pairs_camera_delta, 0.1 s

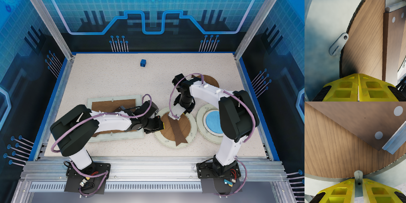R 162 50 906, -1 48 88, -77 -56 30, 8. L 48 138 858, 64 32 69, 76 -37 -54, 0. Camera 844, 0 -50 -87

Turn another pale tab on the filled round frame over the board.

R: position x=+5 y=-7 z=-31 rotation rx=-1.7 ry=+1.0 rz=-0.7 grip=+20 | L: position x=-14 y=+13 z=+14 rotation rx=-1.5 ry=-3.9 rz=+1.1
